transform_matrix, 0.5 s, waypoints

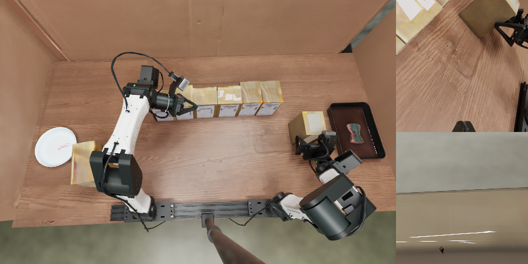R 270 -420 82, 88 4 -48, 0 -100 -10, 93. L 359 54 237, 1 -90 -44, -69 -32 65, 0. Camera 34 43 908, 32 0 -95, -3 -100 -1
right matrix: 0.480 -0.001 0.877 0.270 -0.084 -0.995 0.045 -0.420 0.873 -0.096 -0.478 0.082; gripper: 0.093
left matrix: 0.728 -0.685 0.012 0.359 -0.290 -0.324 -0.900 0.054 0.621 0.652 -0.435 0.237; gripper: 0.000

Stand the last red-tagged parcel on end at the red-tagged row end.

right matrix: 0.733 0.001 0.681 0.275 0.006 -1.000 -0.005 -0.433 0.681 0.008 -0.733 0.117; gripper: 0.094
left matrix: 0.727 -0.687 0.012 0.359 -0.290 -0.322 -0.901 0.054 0.623 0.652 -0.433 0.237
